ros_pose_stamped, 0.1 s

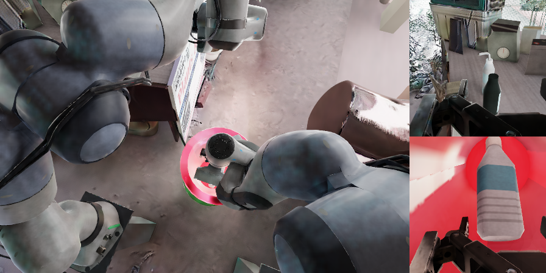R 366 14 153, 15 1 -99, -3 100 1, 88. L 629 343 525, 2 98 -22, 100 -1 4, 88. Camera 124 -16 1041, 34 13 -93, 35 -94 0
right_pose: {position: {x: 0.3661, y: 0.0138, z: 0.1532}, orientation: {x: -0.016, y: 0.997, z: 0.006, w: 0.077}}
right_gripper: {position: 0.0877}
left_pose: {position: {x: 0.6291, y: 0.3428, z: 0.5253}, orientation: {x: -0.546, y: -0.558, z: -0.453, w: 0.430}}
left_gripper: {position: 0.0880}

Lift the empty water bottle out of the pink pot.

right_pose: {position: {x: 0.3654, y: 0.0113, z: 0.1418}, orientation: {x: -0.016, y: 0.997, z: 0.006, w: 0.077}}
right_gripper: {position: 0.0875}
